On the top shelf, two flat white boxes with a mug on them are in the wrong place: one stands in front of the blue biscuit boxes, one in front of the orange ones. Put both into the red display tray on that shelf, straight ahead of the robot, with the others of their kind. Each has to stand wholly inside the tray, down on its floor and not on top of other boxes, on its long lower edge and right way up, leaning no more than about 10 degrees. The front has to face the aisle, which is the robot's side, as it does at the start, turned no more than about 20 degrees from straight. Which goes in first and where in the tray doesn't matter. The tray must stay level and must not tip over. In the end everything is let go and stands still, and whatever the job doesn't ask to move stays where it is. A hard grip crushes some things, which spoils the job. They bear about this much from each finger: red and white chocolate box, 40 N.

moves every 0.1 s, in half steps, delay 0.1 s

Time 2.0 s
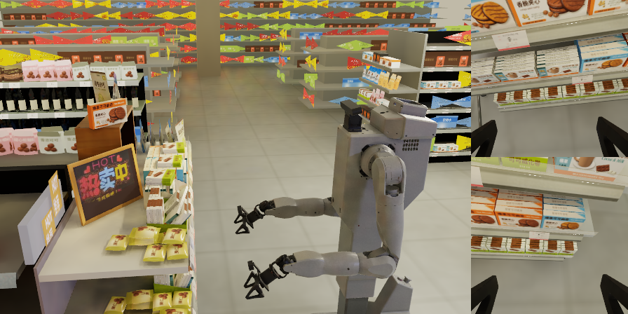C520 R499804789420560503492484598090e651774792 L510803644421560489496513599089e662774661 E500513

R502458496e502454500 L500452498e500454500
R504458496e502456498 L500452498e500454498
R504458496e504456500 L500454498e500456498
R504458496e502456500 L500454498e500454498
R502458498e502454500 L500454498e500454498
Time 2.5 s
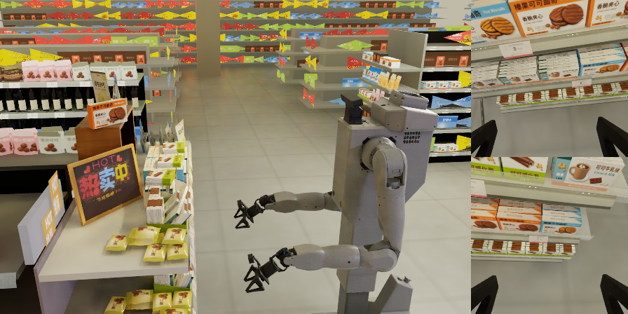C520 R499795789420560503492484598090e651765792 L510794644421560489496513599089e662765661 E500513

R502458496e502454498 L500454496e500454498
R502458496e502454498 L500454496e500454498
R504458496e502456500 L500452498e500454498
R504458496e504456500 L500452498e500454498
R504458496e502456500 L500454498e500454498
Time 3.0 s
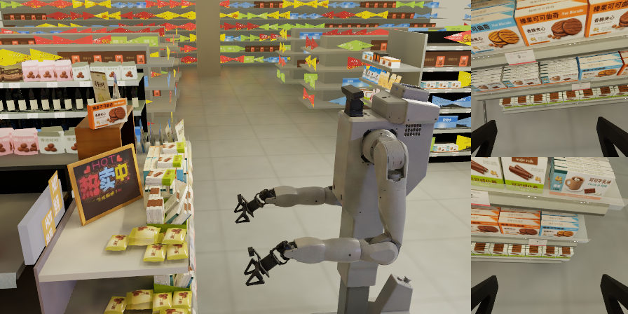C520 R499786789420560503492484598090e651756792 L510786644421560489496513599089e662756661 E500513

R502458496e502454498 L500454498e500454500
R502458496e502454498 L500454498e500454500
R502458498e502456500 L500454498e500456498
R502472498e502470500 L500468496e500470498
R502486498e502484500 L500482496e500484498
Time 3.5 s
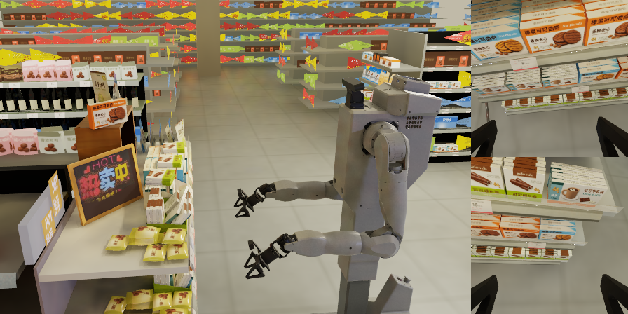C520 R499778789420560503492484598090e651749792 L510777644421560489496513599089e662749661 E500513

R502494498e502494500 L500492498e500492498
Re502496500 L500496498e500496498
Re502496500 L500496496e500496498
L500496498
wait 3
B504498500
B508496500
B513494500
B516493500
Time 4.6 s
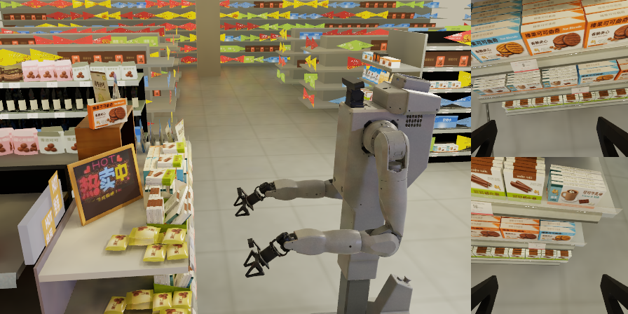C520 R498778789420560503492484598090e649748792 L509777644421560489496513599089e660748661 E500513

B517492500
B517492500
B517492500
B517491500
B517491500
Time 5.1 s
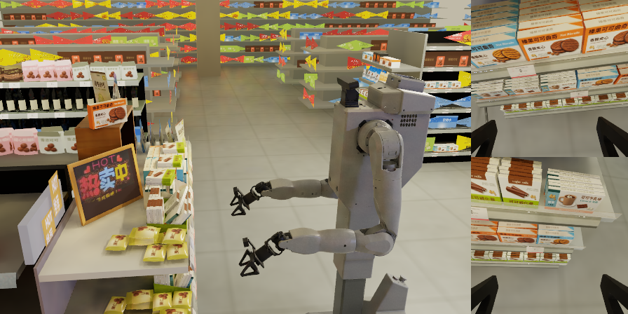C520 R492778791420560503492484598090e644748794 L504777646421560489496513599089e655748663 E500513

B517491500
B517491499
B517492499
B517492500
B513494500
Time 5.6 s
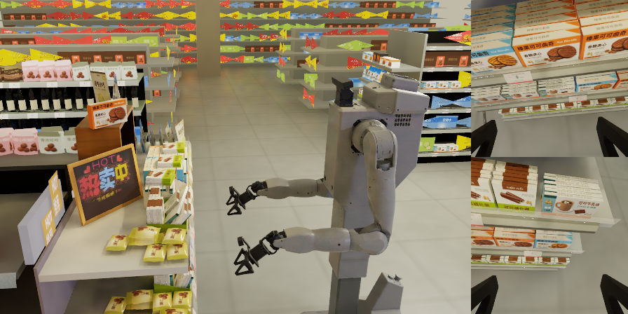C520 R486778793420560503492484598090e639748796 L498777648421560489496513599089e650748665 E500513

B508495500
B504497500
hold
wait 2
L496488504500504502494
L491480507498508502494
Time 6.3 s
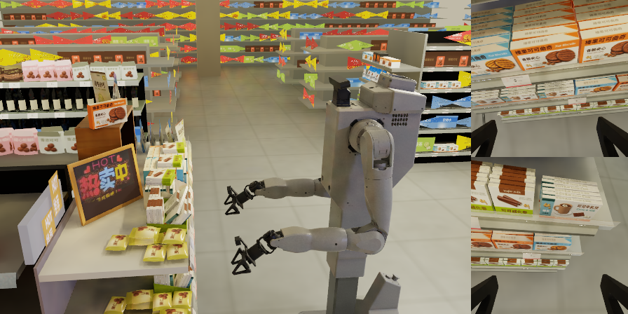C520 R485778793420560503492484598090e637748797 L496777648421560489496513599087e647748664 E500513

L481458516496516506488
L472442522493522507488
L460412529489532509488
L453394532487538509488
L451380534483546507488
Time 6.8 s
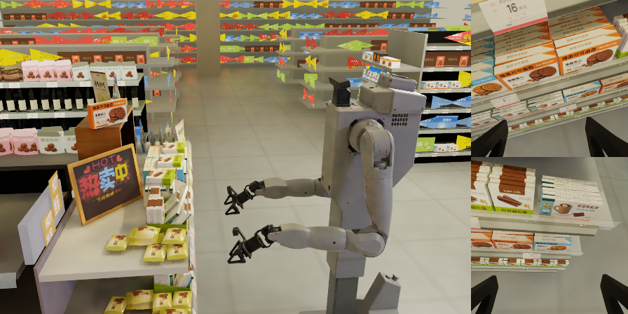C520 R485778793420560503492484598090e637748797 L490764658418557507519517597064e642745652 E500513

L451376530482548505488
L456378529478552500488
L458376529476554498488e402420370
L460374527474556494488e388402373
L462368527473558490488e373388381
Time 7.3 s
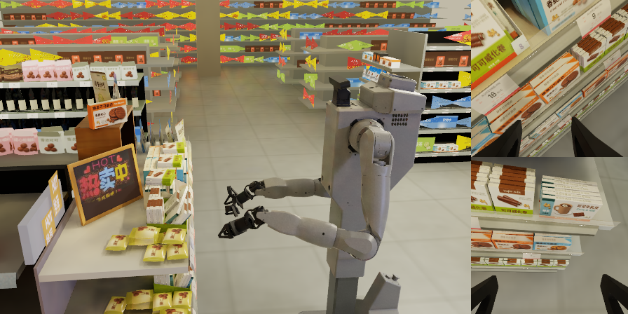C520 R485778793420560503492484598090e637748797 L482741669426560532556527578039e626734629 E500513

L461356531471560486488e356368392
L459342539470564479489e337348403
L456320547466566475493e316326419
L453292554462572473500e293302435
L449264560456572470500e275276454
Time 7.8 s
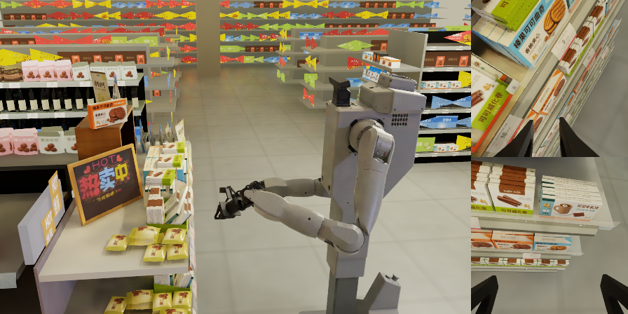C520 R485778793420560503492484598090e637748797 L478725677441568543577530557023e607720617 E500513

L447236566450572468500e257250474
L440210569441570465500e244218493
L436184575433568464500e234184515
L427158578421562466500e226146538
Re500502500 L417132582408558467500e222110564
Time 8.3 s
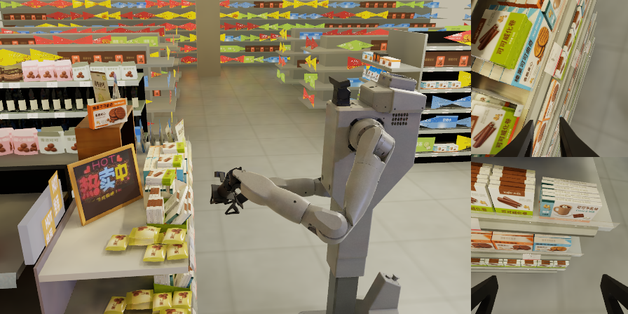C520 R484778794420560503492484598090e637747797 L473710685455576546588529539023e590705615 E500513

R500494498e500518502 L399128582398548472500e224096590
Re500526502 L383126581385538477500e230078619
R500516502 L378138574384524477500e246072636
R502514502 L366132563381510480500e259062655
Re500512502 L362130549385502485500e274072660
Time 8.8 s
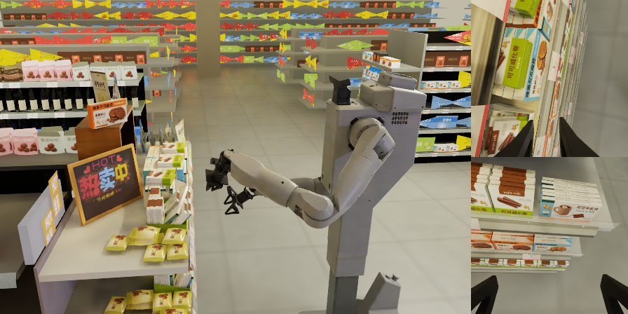C520 R484779794420560503492484598090e636746797 L469700692463584540592529526023e576689616 E500513

R498484498e500524502 L360146539389496489500e292096664
R498496498e500532502 L371180528395494489500e315132658
R500516502 L386208519398492490500e339158652
R502514502 L395214508406490492500e358176645
R500496502e500508500 L400210498414488497500e377196635
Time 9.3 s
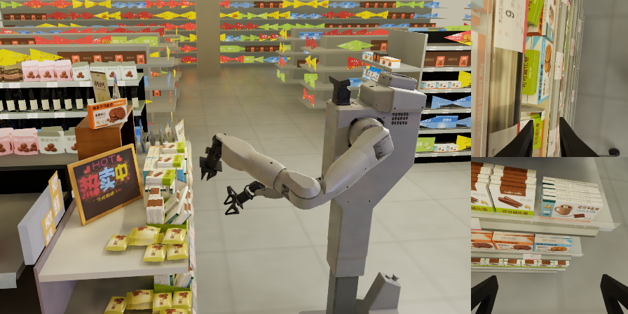C520 R484779794420560503492483598090e636746796 L463690698469591528595528517023e564671621 E500513

R500482500e500518502 L408226495424488502500e394232624
R498494496e500526502 L426270494434488503500e415274608
R500512500 L446312494444488499500e436308593
R502512502 L459334491454488500500e452334576
L467348491464490503500e465360561
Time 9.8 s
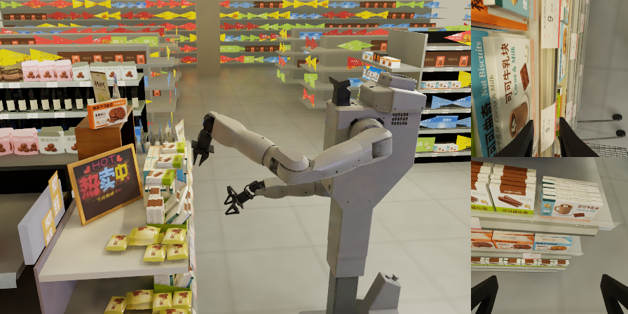C520 R485778793420560503492483598090e637747796 L455672698469595507595530512023e554651630 E500513

R500496500 L474370494475492506500e476392546
L484412499484496505500e488430529
L494460505494500504500
L500502504
L502520500
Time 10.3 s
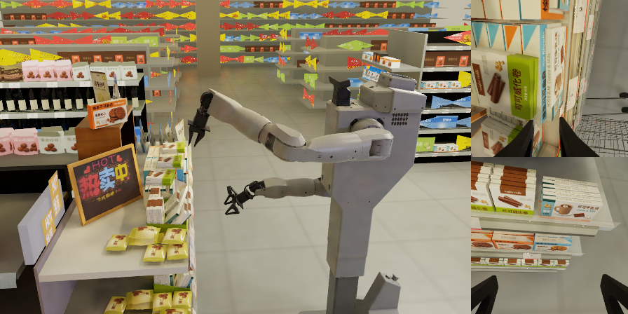C520 R485777793420560503492483598090e637747796 L451652698465594495593535511023e550636637 E500513

L502512500
L500504500
L500504500
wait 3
L492530497
L485556493
L481578490
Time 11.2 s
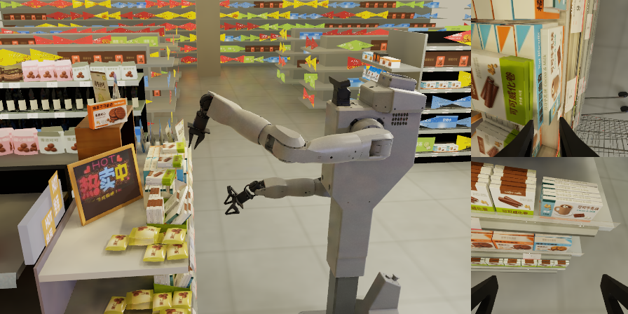C520 R484777793420560503492483598090e637747796 L450656697465594495593535511023e550638637 E500513

L483586491500502498500e503534492
L484576495e502526494
L488562495
L486546495
L488544497
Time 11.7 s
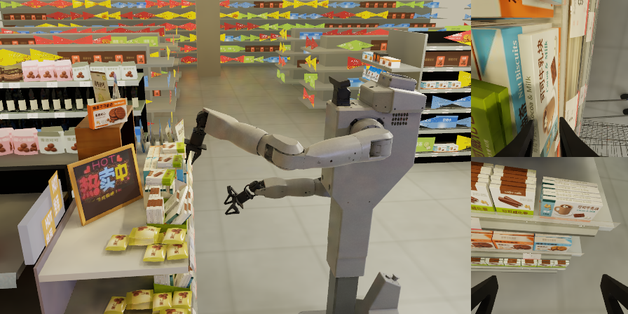C520 R485777793420560503492483598090e637747796 L446673696466594496594534510023e550645636 E500513

L498530500
L508518501500500496500
L518512501501500492500
L526512504501500490500e503486490
L526512504501500490500e503482490
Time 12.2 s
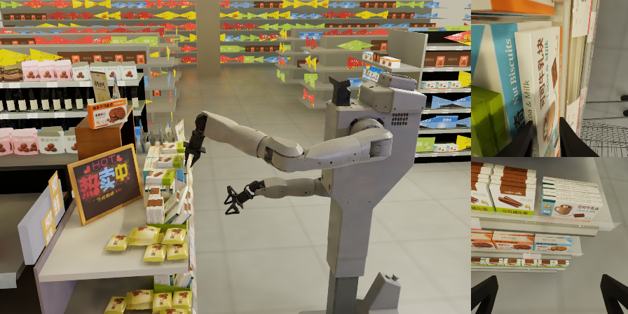C520 R485777793420560503492483598090e637747796 L447676696467594496594533510023e550646636 E500513

L524510504503500490500
L514496501501500492500
L508482501500500494500
L492476499
L474476496500498500500e492466521
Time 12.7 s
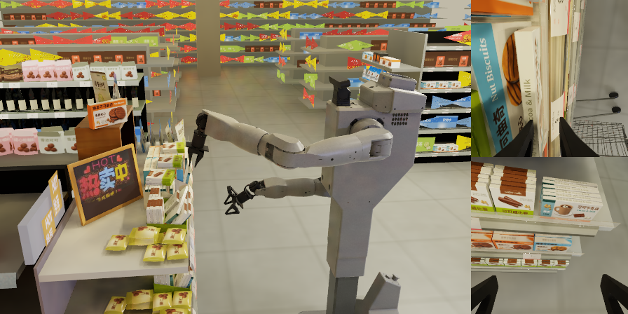C520 R485777793420560503492483598090e637747796 L450674695474597497596526511023e550642635 E500513

L480486500e493472517
L491486507
L498490506
hold
hold
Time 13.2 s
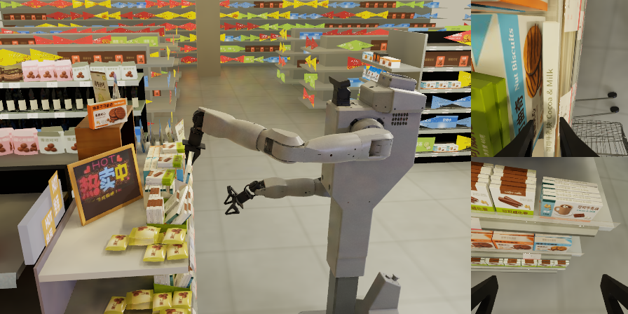C520 R485777793420560503492483598090e637747796 L447672695475597497596525512023e550638637 E500513

hold
L502502504500504502500
L505504508500506504500
L502516504
L496524498
L493534493e500504502
